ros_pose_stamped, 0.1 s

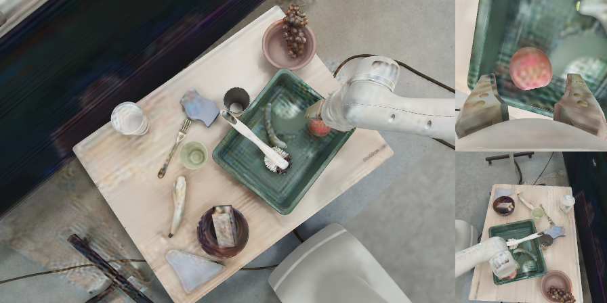R 492 -270 87, 0 0 -100, 85 52 0, 88. Camera 535 35 888, 8 -5 -100, -63 -78 -1
pose: {position: {x: 0.4924, y: -0.2702, z: 0.0874}, orientation: {x: 0.488, y: 0.873, z: 0.000, w: 0.000}}
gripper: {position: 0.0879}

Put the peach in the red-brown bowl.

pose: {position: {x: 0.4917, y: -0.2698, z: 0.0715}, orientation: {x: 0.488, y: 0.873, z: 0.000, w: 0.000}}
gripper: {position: 0.0888}
